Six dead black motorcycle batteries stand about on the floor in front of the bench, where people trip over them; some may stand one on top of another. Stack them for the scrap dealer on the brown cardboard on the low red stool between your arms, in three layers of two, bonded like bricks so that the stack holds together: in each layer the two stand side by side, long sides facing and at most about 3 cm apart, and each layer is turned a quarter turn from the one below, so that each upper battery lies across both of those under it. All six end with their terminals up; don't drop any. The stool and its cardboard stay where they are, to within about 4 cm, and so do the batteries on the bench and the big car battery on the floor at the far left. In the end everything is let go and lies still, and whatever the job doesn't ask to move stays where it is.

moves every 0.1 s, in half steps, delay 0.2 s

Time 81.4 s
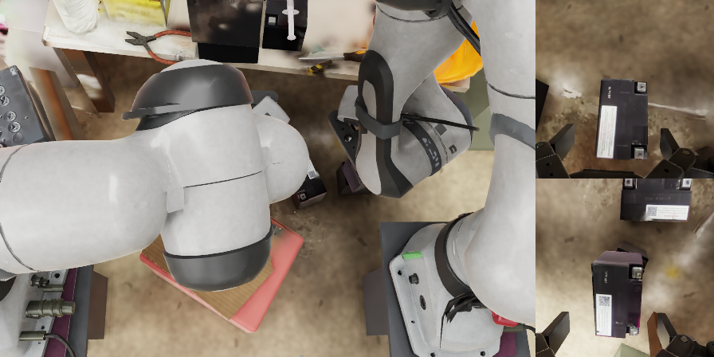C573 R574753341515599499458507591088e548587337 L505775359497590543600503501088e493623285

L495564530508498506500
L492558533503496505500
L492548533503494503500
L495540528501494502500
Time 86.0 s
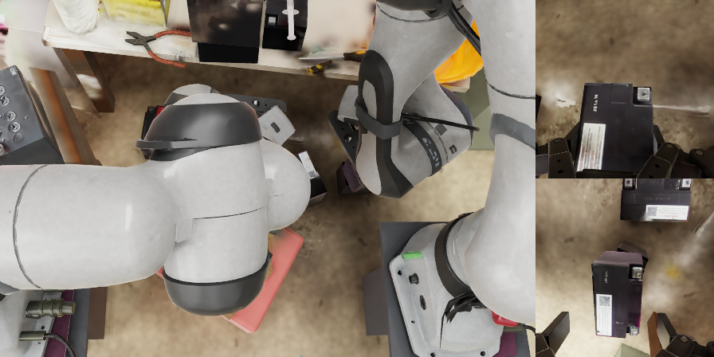C573 R574753341515599499458507591088e549586337 L506775358499589546599506490070e494625280

L500328485505520497490
L502352493505516497490e473380461
L508336492503518497490
L513324488503520497490
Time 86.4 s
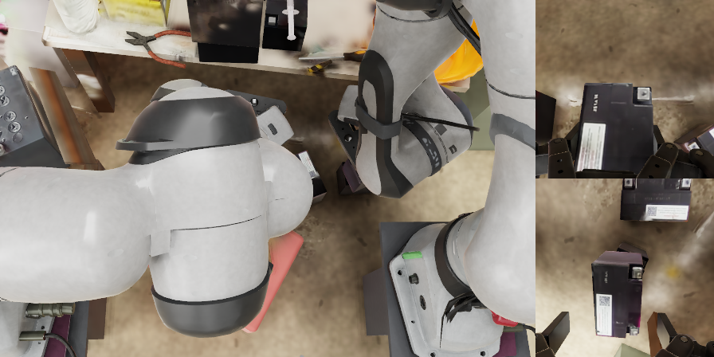C573 R574753341515599499458507591088e549586337 L505760355503588547598507482070e492611275

L514354490503516495490
L516350481501518496490
L516352473501520496490
L516356459501522496490
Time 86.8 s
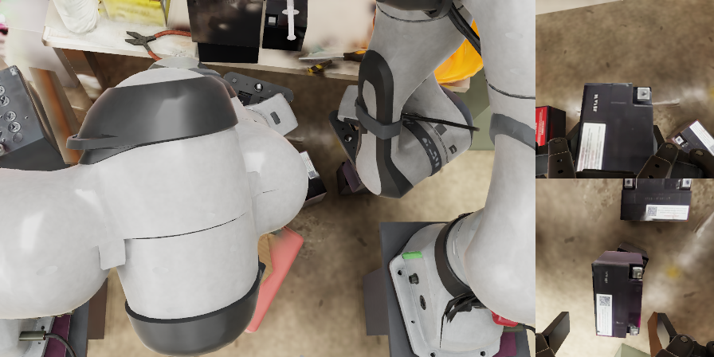C573 R574753341515599499458507591088e549586337 L507744354507588547596507474070e487596272

L517358446501522496490
L512376427499520498490
L506396412498516499490
L501412402498514499490
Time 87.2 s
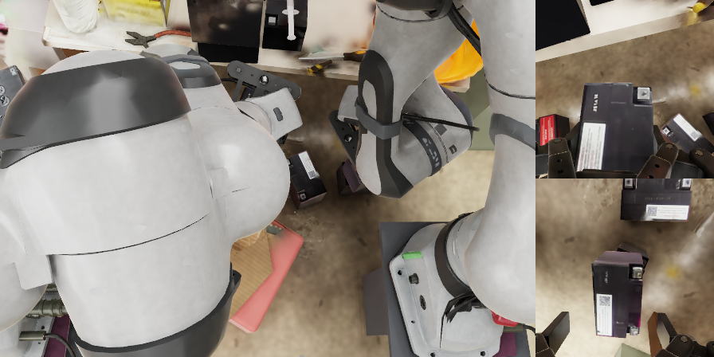C573 R574753341515599499458507591088e549586337 L509728348512587548593507463070e480584266

L501432425498510499490
L500442428499508498490
L498450428499506496490
L498450422501506496490
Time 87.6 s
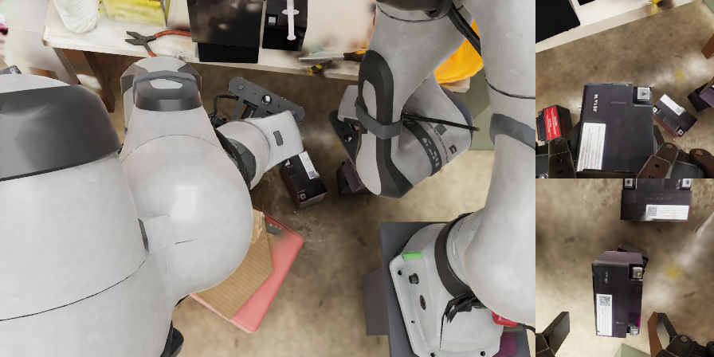C573 R574753341515599499458507591088e549586337 L508722335514588545590508457070e471575256

L502456435501504496490
L502462427
L503468423498500494490
L501470417500500492490
